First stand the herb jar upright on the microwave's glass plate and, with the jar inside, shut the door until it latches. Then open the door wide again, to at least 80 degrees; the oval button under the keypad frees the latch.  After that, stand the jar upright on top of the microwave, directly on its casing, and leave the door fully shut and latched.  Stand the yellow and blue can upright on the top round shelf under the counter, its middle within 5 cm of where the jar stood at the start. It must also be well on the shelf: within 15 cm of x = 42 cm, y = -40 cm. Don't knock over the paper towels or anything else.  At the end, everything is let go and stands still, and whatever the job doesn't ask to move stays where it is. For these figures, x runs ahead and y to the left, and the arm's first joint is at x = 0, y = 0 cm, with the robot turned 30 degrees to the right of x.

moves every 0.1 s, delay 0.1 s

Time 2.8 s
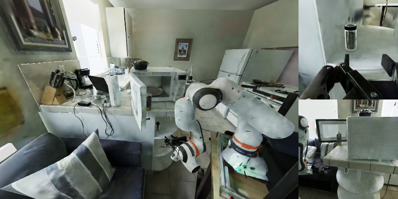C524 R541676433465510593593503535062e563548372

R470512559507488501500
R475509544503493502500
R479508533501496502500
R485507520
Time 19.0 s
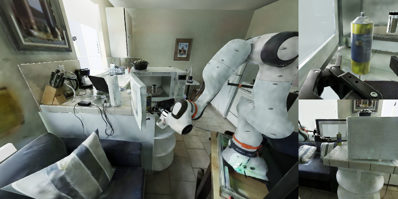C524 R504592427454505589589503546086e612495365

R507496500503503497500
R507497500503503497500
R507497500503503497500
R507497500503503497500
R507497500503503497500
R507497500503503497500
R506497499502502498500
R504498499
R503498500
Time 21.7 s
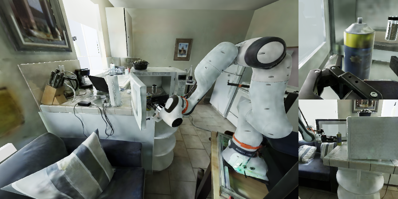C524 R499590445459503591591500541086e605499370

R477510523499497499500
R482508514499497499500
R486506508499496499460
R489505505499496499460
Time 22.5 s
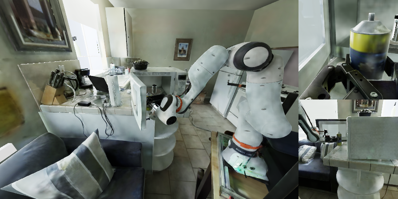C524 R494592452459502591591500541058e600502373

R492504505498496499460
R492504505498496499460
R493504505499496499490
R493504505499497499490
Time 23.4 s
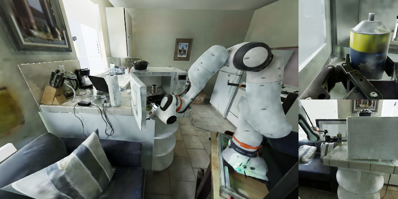C524 R493592452458503591591500542058e601501372

R531474443499501500490
R546483426
R556489418501503501490
R561510429502504500490
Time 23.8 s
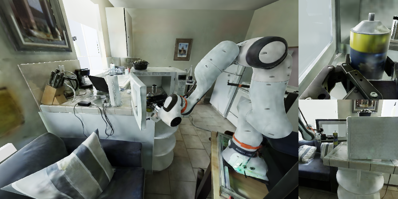C524 R498589437458506591591500542058e607498368

R562527442502505500490
R557548464502505501490
R550562480502505503490
R542573492502505504490
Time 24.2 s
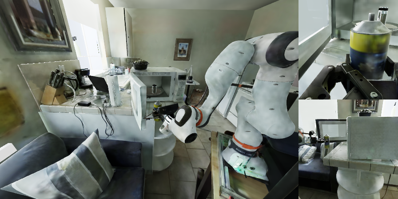C524 R514599419461506592592497539058e609497362

R537580496502505504490
R533584499502504504490
R532585500502504504490
R530584503502504504490
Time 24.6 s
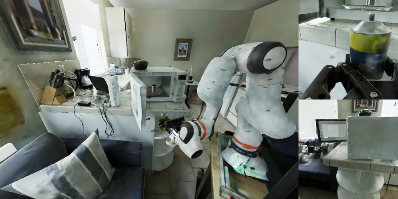C524 R527623417464506593593497536058e594506362

R529583506502504504490
R527582515502505504490
R526580524502505505490
R516566546503500505490
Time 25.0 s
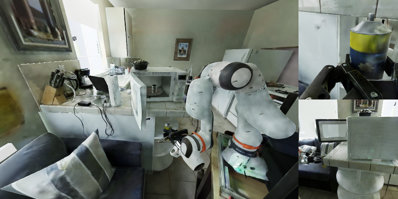C524 R537648419467508594594497533058e576523364

R505552565503494505490
R492532581503489505490
R485517590502487504490
R477508591500490504490
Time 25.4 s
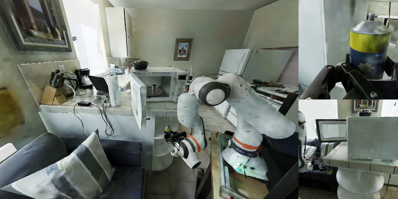C524 R539663436462505592592497538058e566539369

R471505589498493503490
R467506578498496503490
R464508568498498503490
R469515552499498502490
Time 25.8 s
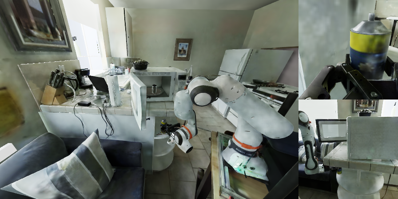C524 R533664462456504590590498544058e566543379

R474521540
R482526525
R489528515
R493528508
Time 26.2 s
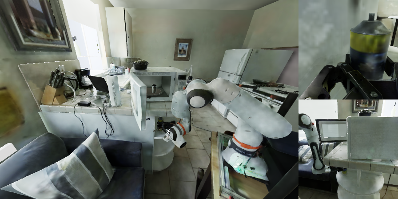C524 R526668473456503590590499544058e566549385

R495527505
R496519505
R497515503
R499516502
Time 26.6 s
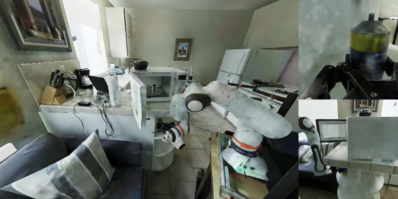C524 R525672474455502589589499545058e565554385

R501516501497500500490
R501516501497500500490
R501516501497500500490
R501516501497500500490
R502516500497500500490
R502509500497500500520
R502502500497500499520
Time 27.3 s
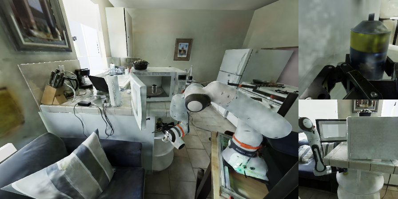C524 R524672475455501589589499545058e564554385

R502502500497500499520
R502501500497499500514
R510500483497499500505
R519498466
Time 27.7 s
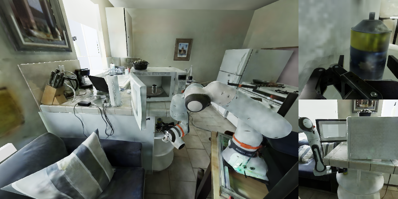C524 R524672474455502589589499545079e564554385

R529495442497500500500
R536488423
R535482410498505502500
R532477405498508502500
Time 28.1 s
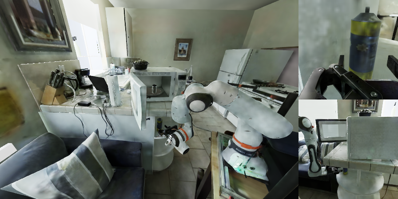C524 R531674460456505590590497545078e564552380

R525470405497511502500
R519463409497512501500
R510449418497511500490
R503437427497509500490
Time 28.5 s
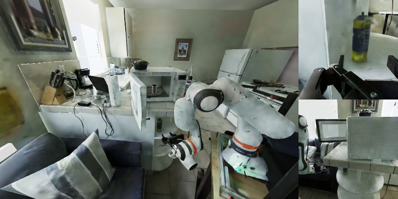C524 R537670431465507593594499535077e564544368

R494423440498508500482
R489414449498506500490
R486409455498506499482
R486407457497505499490
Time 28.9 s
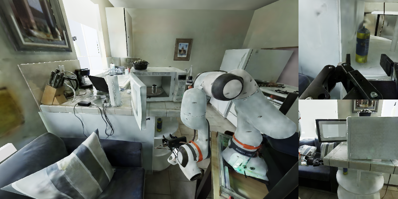C524 R533653411472509596596500528057e572528360

R487408457497505499481
R487410455496504499490
R486413455496504499481
R486415454496504499489
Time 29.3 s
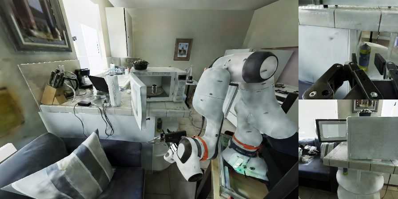C524 R527628397478511597597500522038e587511356

R485416455496504499480
R483416455497504500489
R481416456497505500480
R480417456498506500488
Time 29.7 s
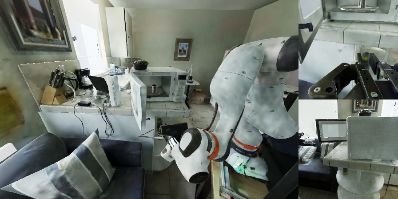C524 R521604382481515597598500520019e601501352

R471423456498507499483
R462429457498507499491
R447441461498509499493
R436452465498510499500
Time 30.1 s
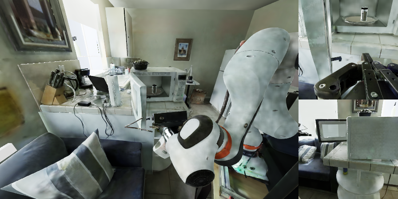C524 R511580369484516597599501517000e607498350

R424466475497512498500
R416476483498513498500
R418486512499511498500
R424493537501509499500
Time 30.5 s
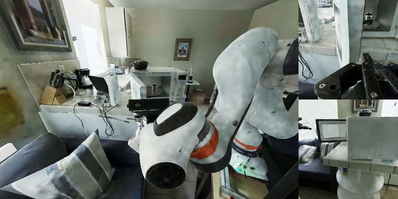C524 R492566361490520597600500510000e596505347

R443499547502506499500
R458499546502504500500
R473499528
R482496512
